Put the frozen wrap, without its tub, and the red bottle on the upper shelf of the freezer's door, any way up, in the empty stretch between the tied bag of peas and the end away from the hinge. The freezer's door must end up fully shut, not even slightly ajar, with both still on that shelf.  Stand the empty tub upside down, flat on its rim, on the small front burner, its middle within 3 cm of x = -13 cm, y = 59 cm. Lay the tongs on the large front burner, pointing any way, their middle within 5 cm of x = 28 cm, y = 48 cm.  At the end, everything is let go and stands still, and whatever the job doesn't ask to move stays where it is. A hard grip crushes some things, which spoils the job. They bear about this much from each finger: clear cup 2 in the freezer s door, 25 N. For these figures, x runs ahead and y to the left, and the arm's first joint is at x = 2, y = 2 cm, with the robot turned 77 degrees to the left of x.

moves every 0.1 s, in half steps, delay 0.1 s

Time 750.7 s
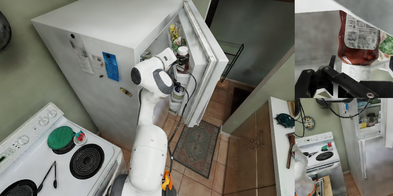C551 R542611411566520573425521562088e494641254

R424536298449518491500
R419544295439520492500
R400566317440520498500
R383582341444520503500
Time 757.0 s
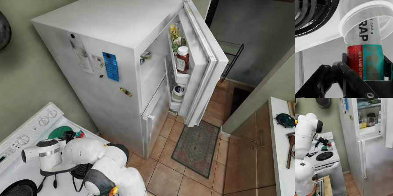C551 R377747356541567562431479569052e458662284

R504510500500496504460
R504510498500496504460
R502482494499498502460
R500452488
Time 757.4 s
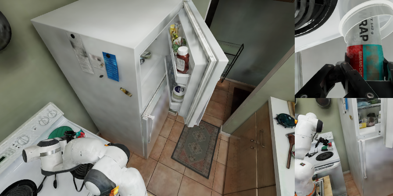C551 R377747357540567563430478568047e459662284

R499406490
R499360490
R513322494
R529304499
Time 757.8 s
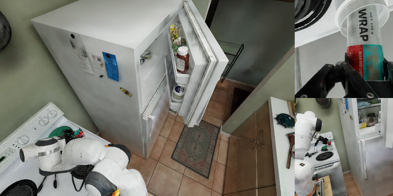C551 R376738357538567563430476567047e461659281

R563306509496500495490
R593314518494498494490
R618324523495498492490
R628332522495496492490
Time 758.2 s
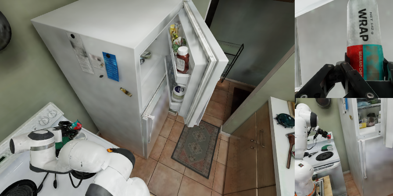C551 R383713360538568563430476568047e467651271

R636338513499496490490
R637342504500496488490
R640342496503496488490
R642342492503498488490
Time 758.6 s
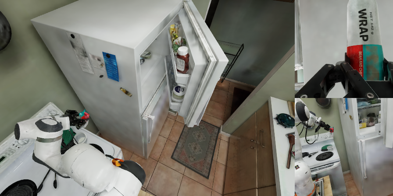C551 R402692366539567563430478568047e475643257

R645344487503498488490
R646346486501498487490
R644350482501498487490
R642354481501498487490
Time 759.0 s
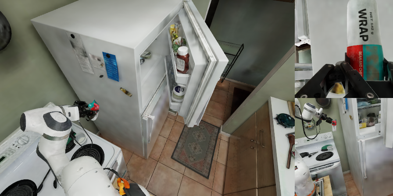C551 R423671367543564564429480568047e478640240

R639358479501498487490
R639362479501498487490
R638366476501498487490
R638368476501498487490
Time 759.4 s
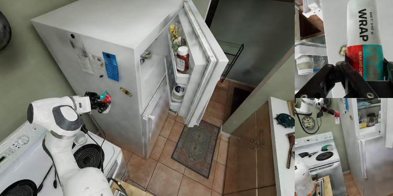C551 R446651367549559564430483569047e481640229

R636370475500498486490
R635370477500498486490
R635368481501498484490
R633366487501498484490
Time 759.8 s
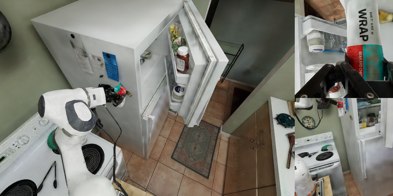C551 R468634365554554565430486570047e483641222

R636364498500498481490
R639362505499498478490
R640362518500500474490
R641364527501500472490
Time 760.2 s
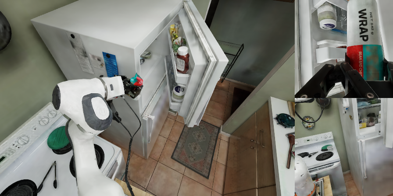C551 R491617364559548565430490571047e484641220

R640370548499500468490
R639376564498500466490
R635386590495500459490
R631396611496498455490
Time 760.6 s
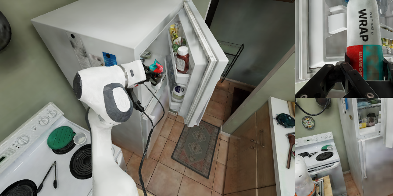C551 R513601368567537564431499572047e485640226

R607418622493498455490
R586436625493498458490
R555450603492498467490
R533458582495498473490
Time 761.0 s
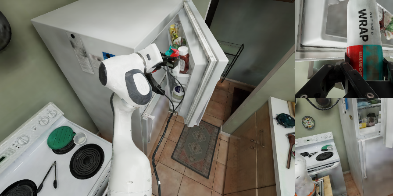C551 R530593384573523564432515572047e488639239

R516460550496498483490
R506462525497500489490
R499464509497500493490
R496466502497500493490
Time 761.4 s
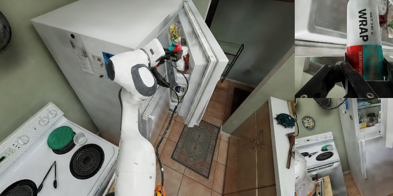C551 R533592392574519564433520572047e490639246

R496470502497500493490
R496474502
R498478503
R499484502
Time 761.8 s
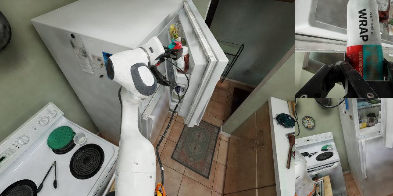C551 R533589392574518565433522571047e490639247

R500490500
R501494498
R499498497
hold
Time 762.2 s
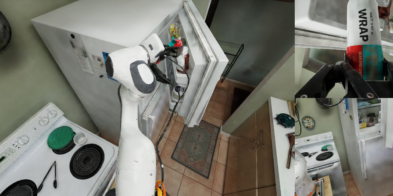C551 R533588392575517564434523571047e490639249

hold
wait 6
R503516502502502497490
R510528506504502493490
R520550513504502493490
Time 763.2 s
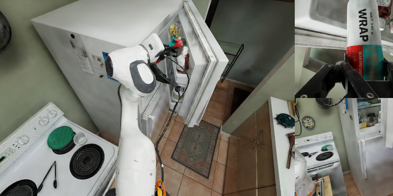C551 R534588392576517563435524572047e490639249

R530566519505502496490
R539572517504502500490
R545570512505502503490
R542566508505502508490
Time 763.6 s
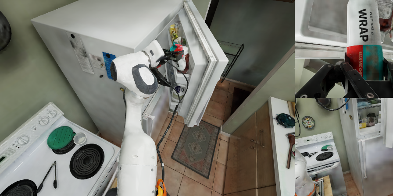C551 R537596396577515561437526573047e491639249

R540562504505502510490
R537556502506502513490
R534554502505502515490
R528548501507502516490
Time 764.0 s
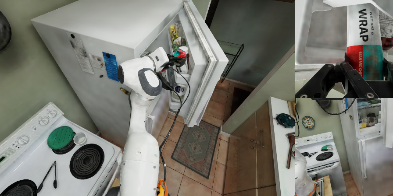C551 R542605398579518559438524575047e491639249

R525546502505502518490
R519538500505500515490
R516530501505500515490
R513522501504500512490
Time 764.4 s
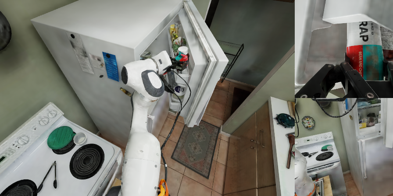C551 R545610398579522557439521576047e492639249

R511518502505498510490
R509514501504498509490
R507514500505498508490
R506512502505498508490
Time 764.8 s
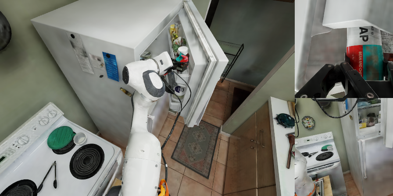C551 R546611398579523557439519577047e492639249

R506510502505498508490
R506510502505498508490
R506510502505498508490
R504508500504498505490
R503504499
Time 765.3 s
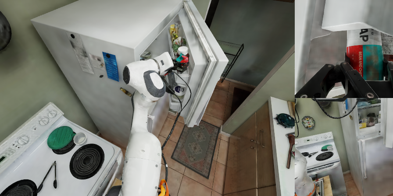C551 R547612398578524557438517577047e492639249

hold
hold
R498500496
R499498494
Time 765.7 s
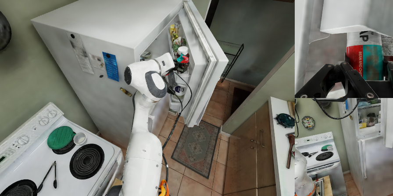C551 R547613398578525558438516577047e492639249

R499500494
R499500497
hold
hold
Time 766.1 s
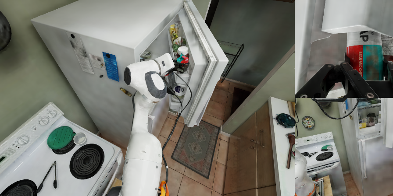C551 R547613398578525558438516577047e492639248

hold
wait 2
R500498500500500500521
R498498499500500500521
R498498499500500500521
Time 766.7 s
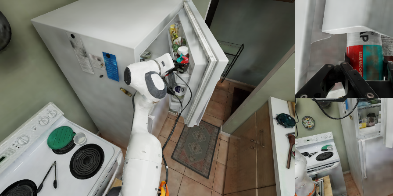C551 R547613398578525558438516577051e492639248

R498498499500500500514
R482498487
R466498476
R432496447
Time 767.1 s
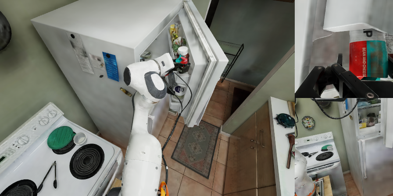C551 R546612397577524559437515576068e491639247

R404494423496502502500
R425492391485508516500
R457492369474514531500
R506490362464518541500
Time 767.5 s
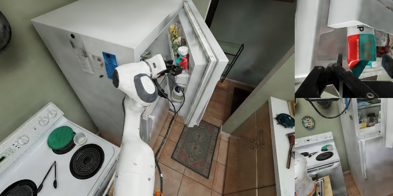C551 R536609387577528557438514577068e489639241

R540484369460518548500
R565480378463514555500
R579478386470512559500
R593476393483510560500
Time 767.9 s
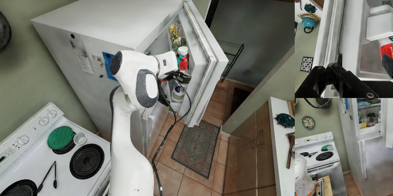C551 R542607364572554543443511581068e488639236

R603476400493508560500
R614478409511504557500
R621478413525502554500
R621482428539500546500
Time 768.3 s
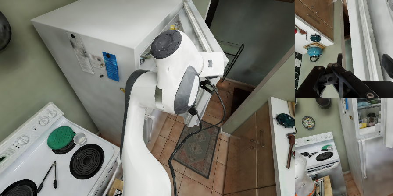C551 R559603346554573541447492584068e493639238

R618484437548498540500
R603490468554492534500
R591500491555484532500
R570510532553474529500
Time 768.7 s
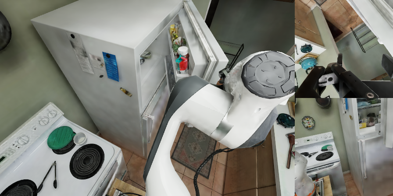C551 R578598335539569561452459578068e497639233

R557514564551466525500
R533518608547456520500
R517518638543450515500
R503516649535452508500
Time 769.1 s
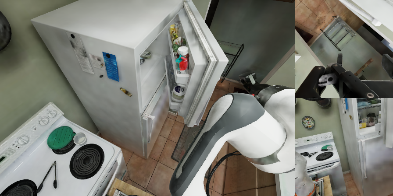C551 R589598340520552583450433554068e501640230

R495512651528454501500
R488506627517464496500
R484498604510472492500
R477494571502480489500
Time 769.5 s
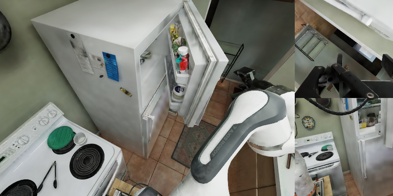C551 R592601357500537593446422532068e507640239

R472492548499486490500
R470492533495488492500
R468494525495488492500
R469498523494490494500
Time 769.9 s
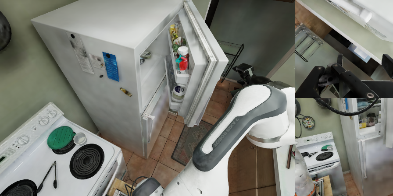C551 R593600362498535594444422528068e508640244

R470502526494490494500
R475504524494492494500
R486504519496496495500
R496502510
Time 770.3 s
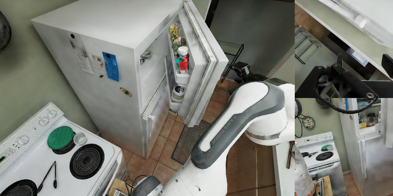C551 R589600364495537593442423527068e508641246

hold
R502500494
R502500494
R499500494
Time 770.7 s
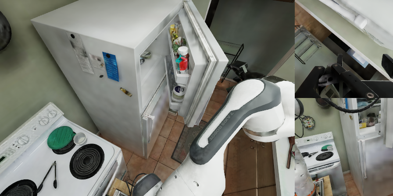C551 R589600365495538593440425528068e509641247

R498500496
R498500496
R498500496
R498500496
hold
R498504499
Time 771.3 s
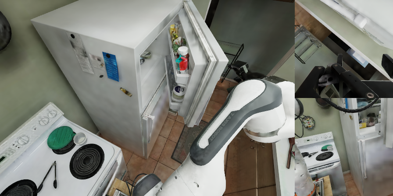C551 R589600365495537593441424528068e509641247

R497504501
R497504501
R497504501
hold
hold
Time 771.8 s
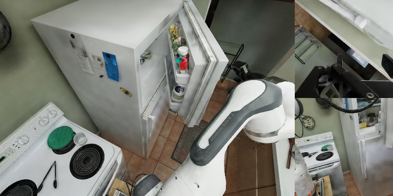C551 R589600365495537593441424527068e509641247

hold
hold
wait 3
R494500501
R485500502
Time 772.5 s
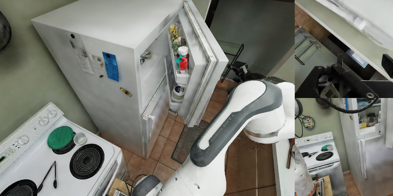C551 R589600365494537593441424527068e508641246

R466500502
R452498501
R436498500501500506500
R424498497501498506500
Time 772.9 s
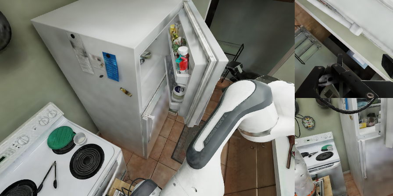C551 R584601365496539592439426528068e507640243

R407498501503496507500
R395498502503496507500
R389500503503498507500
R389502503503498507500
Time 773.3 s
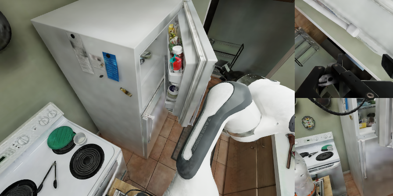C551 R572600366494538592438426527068e504639235

R394504504501500506500
R401508504500502507500
R409510506500502507500
R415510508500504507500
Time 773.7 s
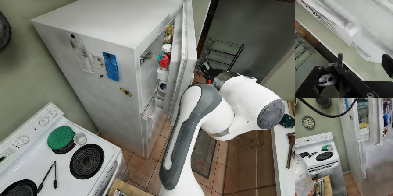C551 R553599368491538592438426525068e500640227

R422510512500504507500
R428510513500506507500
R434510515500506507500
R443510516500506507500
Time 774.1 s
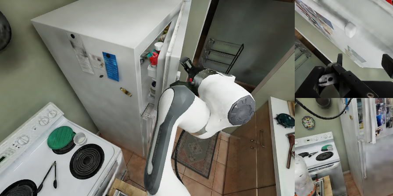C551 R538599371490538592437426523068e496640223

R450508516498506506500
R456508517498506506500
R460506518500506507500
R462504519500506507500
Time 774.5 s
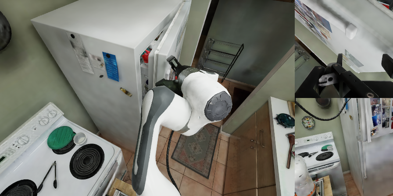C551 R526600373489538592437426523068e494640222

R467504519500506507500
R471504520500506507500
R476504520500508507500
R480502520500508507500
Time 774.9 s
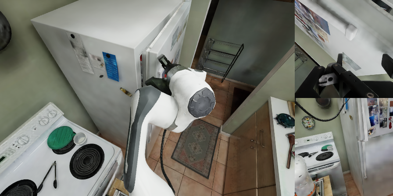C551 R517600376488538592437426522068e492640222

R480502520500506507500
R473502523500506507500
R467502526499504509500
R460502529499502509500
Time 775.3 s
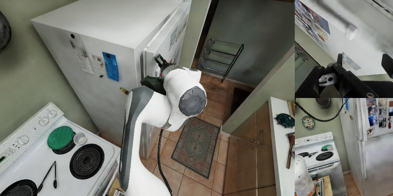C551 R515600377491538592437426524068e491640222

R459504531499500509500
R462504530499500509500
R472502525499500509500
R493500519500502507500
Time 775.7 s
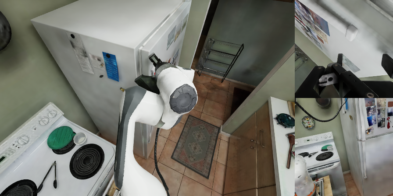C551 R509600379490538592437426524068e490640222

R515498514502504508500
R520496513502504508500
R520496513502504508500
R520498513502504508500
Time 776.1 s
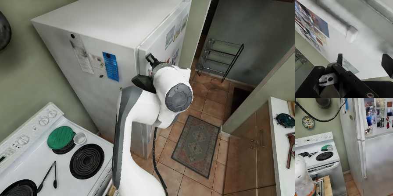C551 R507601380489538592436426523068e490640223

R519498512500504507500
R515498507500502507500
R507496504
R501492503
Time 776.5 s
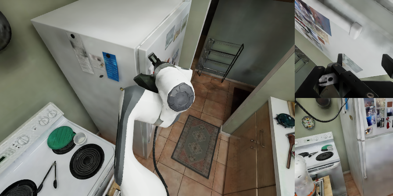C551 R509601381490538592439425525068e490640224

R494490501
R494492501
R497496501
hold
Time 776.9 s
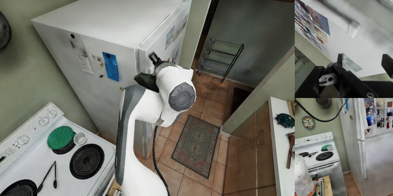C551 R509600381490537592440424524068e491640224

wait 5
R506502475
R513502454
R489538431493500507500
R463574415489498514500
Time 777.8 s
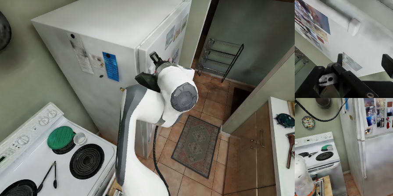C551 R510600380489537592441423524068e490640223

R425618424482498524500
R398648436480500532500
R381666449476500534500
R377672458475500536500
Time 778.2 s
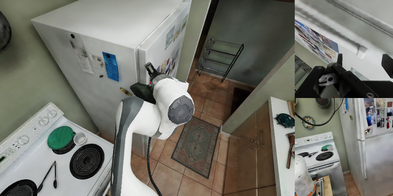C551 R501612372482543588449419529068e489643214

R384670462475502536500
R389666466474502538500
R393664468472504537520
R393662468471502538520
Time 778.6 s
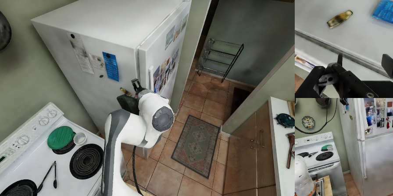C551 R482635368470552580464416541070e487645207

R393660471468502539516
R395660472467502538507
R397658473464502539500
R397658475463500540500
